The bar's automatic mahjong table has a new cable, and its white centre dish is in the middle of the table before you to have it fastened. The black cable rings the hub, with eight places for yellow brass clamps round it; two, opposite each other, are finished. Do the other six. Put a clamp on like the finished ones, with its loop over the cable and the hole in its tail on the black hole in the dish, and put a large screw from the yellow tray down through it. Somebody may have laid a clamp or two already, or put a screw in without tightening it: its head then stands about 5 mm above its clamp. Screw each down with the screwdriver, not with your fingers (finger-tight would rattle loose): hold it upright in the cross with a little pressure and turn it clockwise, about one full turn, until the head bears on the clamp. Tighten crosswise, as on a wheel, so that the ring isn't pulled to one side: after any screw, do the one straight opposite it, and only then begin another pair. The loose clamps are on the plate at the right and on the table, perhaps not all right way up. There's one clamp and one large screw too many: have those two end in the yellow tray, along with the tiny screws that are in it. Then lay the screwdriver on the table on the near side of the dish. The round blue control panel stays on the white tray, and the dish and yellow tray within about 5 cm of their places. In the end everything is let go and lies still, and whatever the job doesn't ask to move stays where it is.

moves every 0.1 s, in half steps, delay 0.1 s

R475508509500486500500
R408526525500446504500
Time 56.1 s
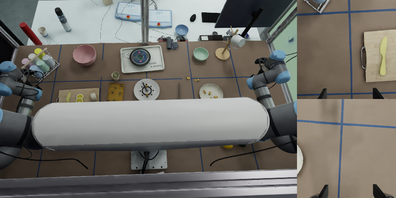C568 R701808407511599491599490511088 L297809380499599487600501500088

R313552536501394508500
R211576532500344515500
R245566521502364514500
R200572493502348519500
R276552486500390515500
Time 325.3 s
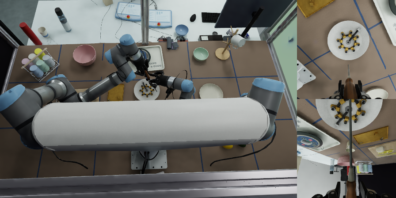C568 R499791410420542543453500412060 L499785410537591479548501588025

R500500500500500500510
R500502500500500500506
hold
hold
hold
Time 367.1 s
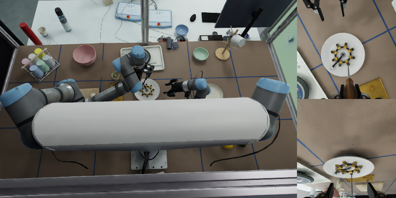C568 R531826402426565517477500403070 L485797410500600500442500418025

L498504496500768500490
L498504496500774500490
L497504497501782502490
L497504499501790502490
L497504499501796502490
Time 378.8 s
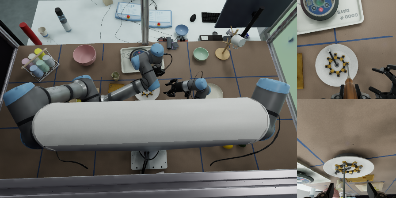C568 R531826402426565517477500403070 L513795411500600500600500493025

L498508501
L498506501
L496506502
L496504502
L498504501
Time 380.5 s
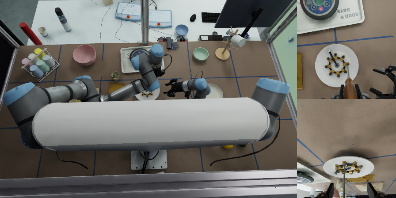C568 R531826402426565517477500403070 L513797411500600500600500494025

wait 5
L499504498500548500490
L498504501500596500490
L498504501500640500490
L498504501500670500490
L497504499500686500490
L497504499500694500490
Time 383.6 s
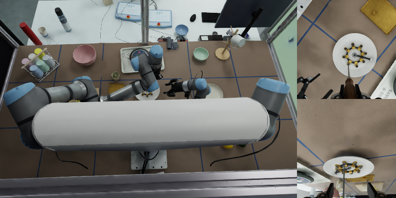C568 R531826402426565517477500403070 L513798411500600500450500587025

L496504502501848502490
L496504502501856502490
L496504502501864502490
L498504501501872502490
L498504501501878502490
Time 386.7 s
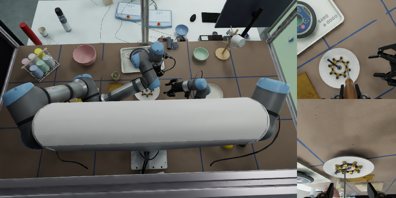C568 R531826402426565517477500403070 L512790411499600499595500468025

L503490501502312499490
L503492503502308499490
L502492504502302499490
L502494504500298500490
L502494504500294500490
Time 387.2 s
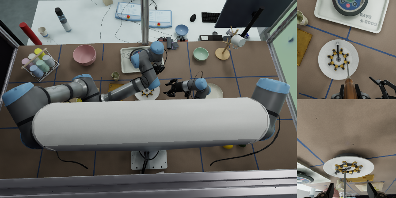C568 R531826402426565517477500403070 L512790411500600500580501560025

L501494502500288500490
L501494502500284500490
L501496502500280500490
L499496503500274500490
L499496503500270500490
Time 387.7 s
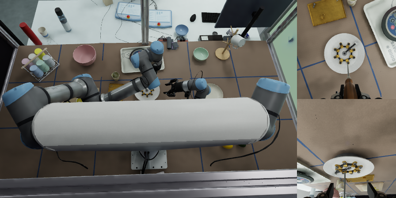C568 R531826402426565517477500403070 L513790411500600499512501599025

L499496503500266500490
L498496501500260500490
L498496501500256500490
L498496501500252500490
L498498501500246500490
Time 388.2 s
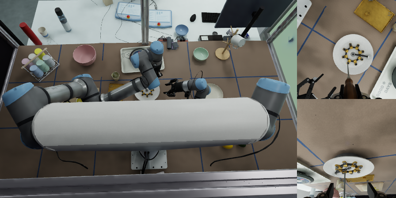C568 R531826402426565517477500403070 L513789411500600499431500572025

L498498501500242500490
L498498501500238500490
L498498501501232502490
L498498501501228502490
L500498500500224500490
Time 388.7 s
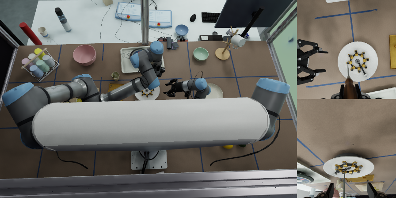C568 R531826402426565517477500403070 L512789412500600500400500492025

L500498500500218500490
L500498500500214500490
L502498499500210500490
L502498499500204500490
L502498499500200500490
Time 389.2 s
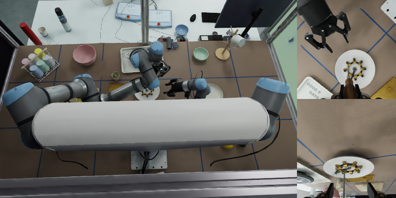C568 R531826402426565517477500403070 L512790412500600500444500417025

L504496498500196500490
L504496498500190500490
L504496498500186500490
L504496498500226500490
L504496498500268500490
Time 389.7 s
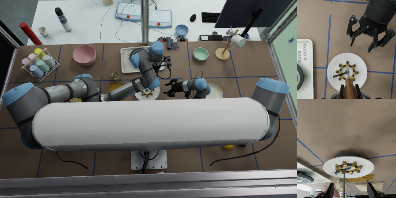C568 R531826402426565517477500403070 L512790412500600500537500407025

L504496500500308500490
L504496500500350500490
L504496500500390500490
L503496501500430500490
L503494501500462500490
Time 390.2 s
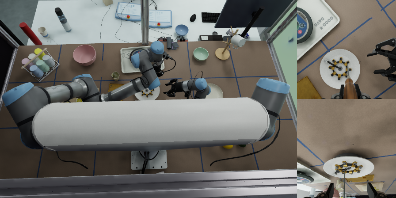C568 R531826402426565517477500403070 L512790411500600500587500450025

L503494501500482500490
L503494501500492500490
L501494502
L501496502
hold
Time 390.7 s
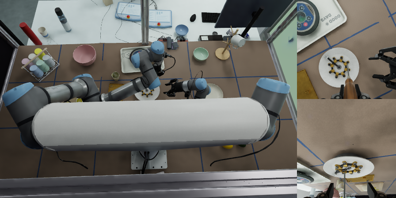C568 R531826402426565517477500403070 L512789411499600499590500457025

hold
hold
hold
hold
L498504505500492500490
L491512519500474500490
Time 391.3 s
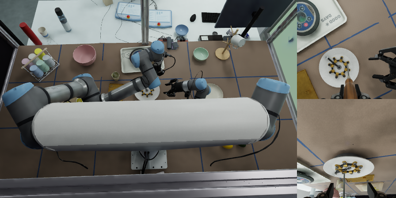C568 R531826402426565517477500403070 L512789412500600500591500458025

L483522536500450500490
L475530552500430500490
L469536559500422500490
L470532552500430500490
L477524538500450500490
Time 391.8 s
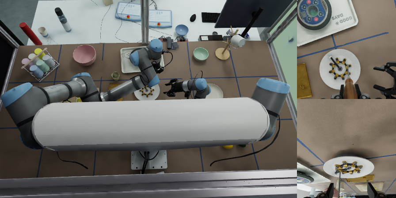C568 R531826402426565517477500403070 L510793419500600500599500488025

L484516522500468500490
L490512513500482500490
L493508505500490500490
L494506502
L496506502
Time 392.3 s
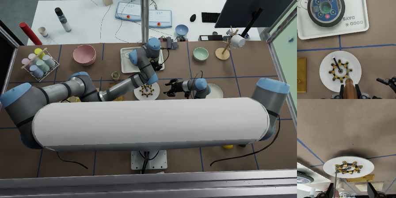C568 R531826402426565517477500403070 L508794421500600500600500498025

L496504502
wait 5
L501502497
L501504497
L499506498
L501506497
L501508497
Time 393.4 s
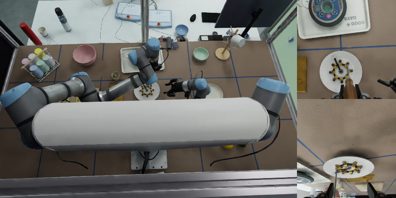C568 R531826402426565517477500403070 L508795421500600500600500499025

L501508497
L501510497
L501508497
L501508497
L503506497
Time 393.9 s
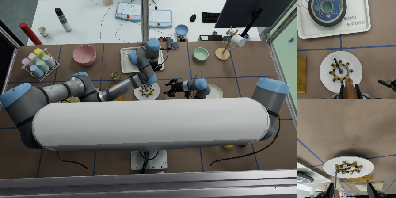C568 R531826402426565517477500403070 L507796421500600500600500499025

L503504497
L503502497
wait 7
L501502502
L501504502
L501506502
L500506500
L500504500
hold
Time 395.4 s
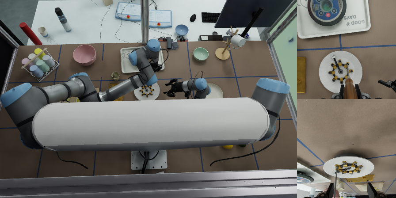C568 R531826402426565517477500403070 L508797421500600500600500499025

hold
hold
hold
L500504500
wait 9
L497504499500548500490
L496504500500596500490
L496504500501642502490
L496504500501672502490
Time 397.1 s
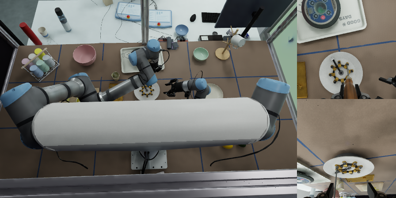C568 R531826402426565517477500403070 L508797421501600500597499476025

L497504499501686502490
L497504499501696502490
L497504499499702503490
L497504499499710503490
L497504499499718503490
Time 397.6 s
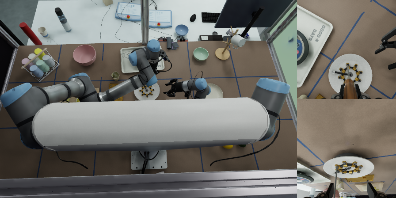C568 R531826402426565517477500403070 L508797421500600500543500410025

L497504499499724503490
L497504499498732501490
L497504499500740500490
L497504499500748500490
L497504499500754500490
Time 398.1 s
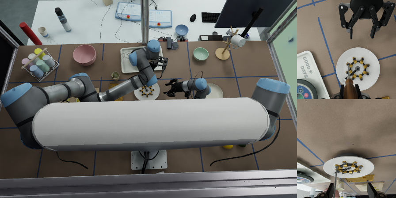C568 R531826402426565517477500403070 L508797421500600500458500409025

L497504497500762500490
L497504497500770500490
L497504497500776500490
L497504499501784502490
L497504499501790502490
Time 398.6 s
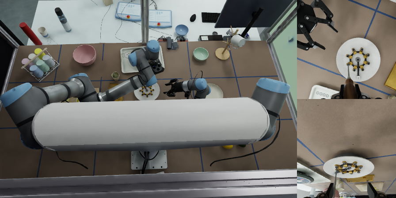C568 R531826402426565517477500403070 L508798421500600500403500476025

L497504499501798502490
L496504500501806502490
L496504500501814502490
L496504500501820502490
L496504500501828502490
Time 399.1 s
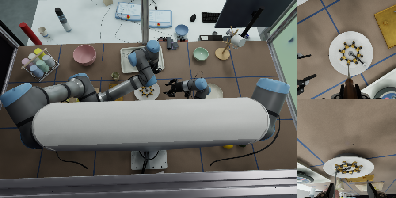C568 R531826402426565517477500403070 L508798420500600500420500560025

L496504502501836502490
L496504502501844502490
L496504502501850502490
L496504502501858502490
L496504502501866502490
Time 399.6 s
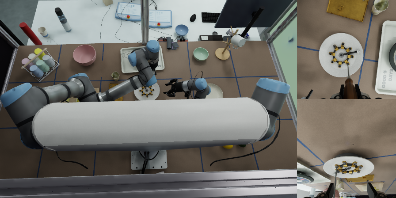C568 R531826402426565517477500403070 L508798420500600500504500600025

L496504502501872502490
L496504502501880502490
L498502501501888502490
L498502501501896502490
L498502501501902502490
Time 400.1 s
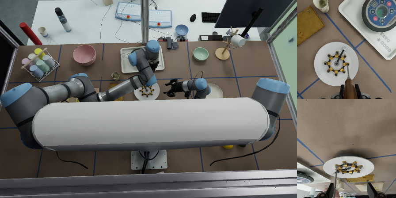C568 R531826402426565517477500403070 L508798421500600500574500567025

L498502501501862502490
L498500501499822503490
L500500500499782503490
L500500500499740503490
L499500498499700503490
